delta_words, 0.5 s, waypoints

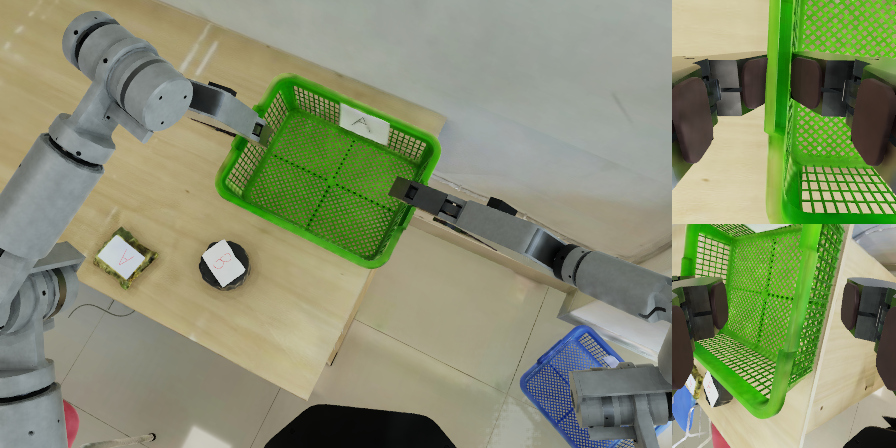R 103 874 316, -54 66 53, 68 71 -18, 100. L -197 919 469, 18 95 24, 90 -7 -42, 16. Camera 1712, -4 95 30, 100 4 0

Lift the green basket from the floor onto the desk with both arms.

R right 10 up 16 near 4 tipaway 1 ccw 1 tipleft 1 open 1 L right 0 tipaway 0 close 1
